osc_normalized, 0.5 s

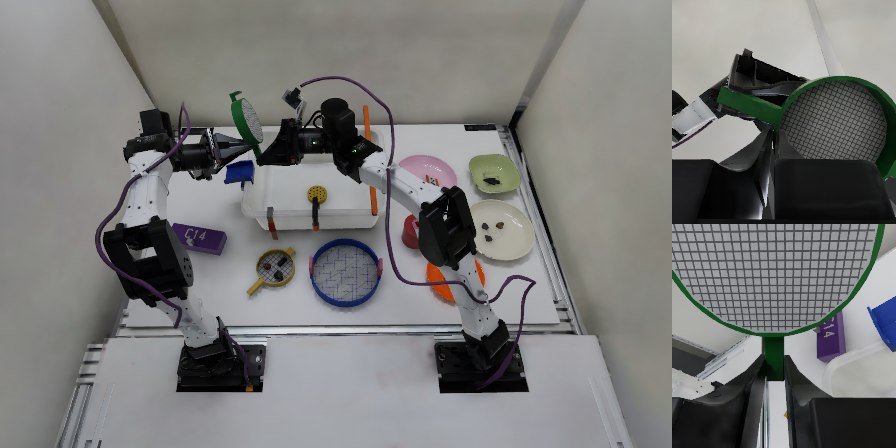R 389 198 290, 5 100 -6, 75 -8 -66, 14. L 397 229 318, 40 -85 -34, 88 27 39, 3. Camera -201 36 959, 52 0 -85, -1 -100 0

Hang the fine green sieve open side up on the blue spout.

[-0.003, -0.014, 0.005, 0.001, 0.010, 0.000, 0.11, 0.006, 0.000, -0.001, 0.003, -0.005, -0.001, 1.00]
